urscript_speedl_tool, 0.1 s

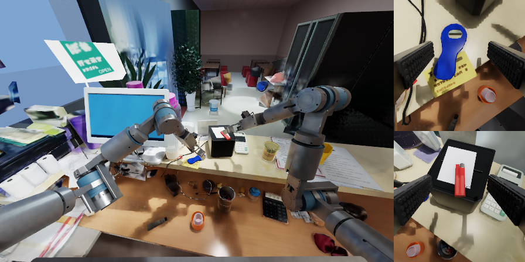R 164 360 539, -27 69 67, 93 0 38, 73. L 2 491 511, 32 89 33, 72 0 -70, 71. Base. Camera 839, 0 56 83, 100 1 0

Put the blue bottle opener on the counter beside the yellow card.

halt
